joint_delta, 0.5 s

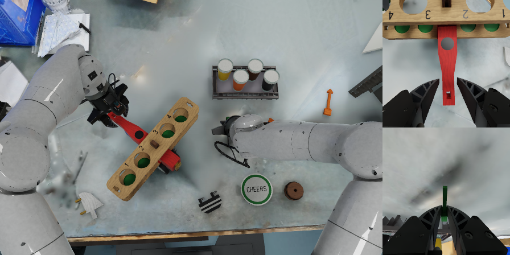R joints 18 -60 -57 -102 -40 -1 30, 499 -139 38, 49 9 -87, -19 98 0, 11. L joints -22 -66 59 -60 -48 -31 -66, 491 212 115, -17 -19 -97, -76 65 0, 48. Camera 120 6 1026, 34 -2 -94, -5 -100 0

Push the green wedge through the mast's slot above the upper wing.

R500500500500500500500489 L506498502498504503508498
